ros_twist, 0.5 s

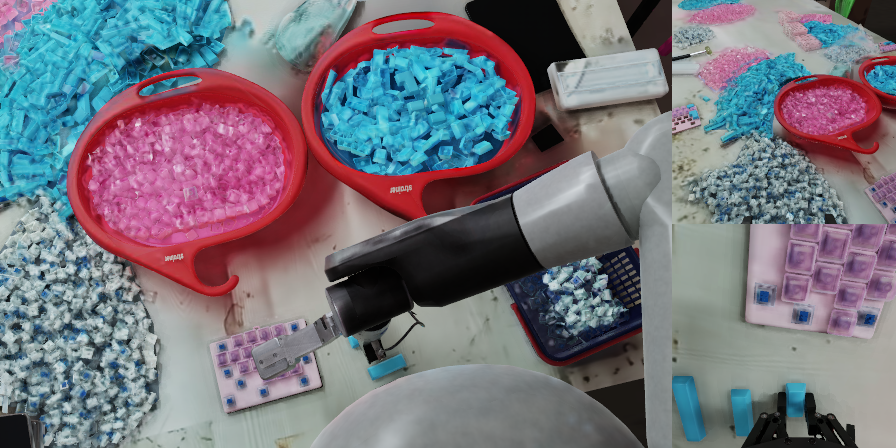R 270 -21 14, -1 1 -100, 98 18 -1, 17. L 248 435 269, 74 -30 -60, -36 -93 2, 69. Camera 130 48 1072, 28 -6 -96, -22 -98 0

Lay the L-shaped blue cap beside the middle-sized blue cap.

right_twist: {linear: {x: 0.002, y: -0.001, z: -0.001}, angular: {x: -0.01, y: -0.01, z: 0.01}}
right_gripper: {position: 0.032}
left_twist: {linear: {x: 0.000, y: 0.000, z: 0.000}, angular: {x: 0.00, y: 0.00, z: 0.00}}
left_gripper: {position: 0.069}
